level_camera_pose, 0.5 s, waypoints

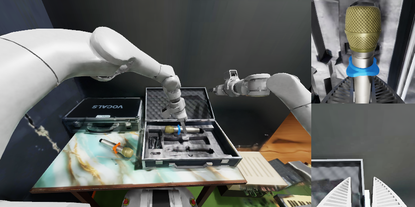R 404 341 689, -1 50 86, 100 0 1, 42. L 187 526 496, 35 94 0, -1 0 100, 34. Base. Camera 597, 0 55 84, 100 0 0
R601585422499550586600500501042 L547631374535594500499500600034 B500500500

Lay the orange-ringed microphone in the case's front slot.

R601585422499550586600500501041 L547631375534594501499500600056
